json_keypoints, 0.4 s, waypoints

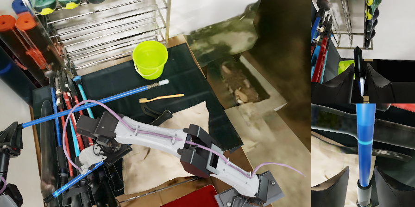R 313 48 35, -6 16 -98, 96 26 -2, 40. L 477 333 163, 96 -27 -2, 3 1 100, 20. Camera 68 17 886, 39 -16 -91, -39 -92 0
{"right": {"points": [320.9, 28.8, 153.1, 284.0, 40.4, 35.6, 342.3, 56.3, 34.4]}, "left": {"points": [361.5, 366.2, 166.1, 477.4, 333.3, 183.1, 476.3, 333.1, 143.3]}}

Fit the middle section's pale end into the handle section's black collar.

{"right": {"points": [320.4, 24.8, 152.6, 305.4, 41.7, 34.3, 324.8, 46.9, 34.3]}, "left": {"points": [361.5, 366.2, 166.0, 477.1, 333.3, 173.2, 476.6, 333.2, 153.2]}}
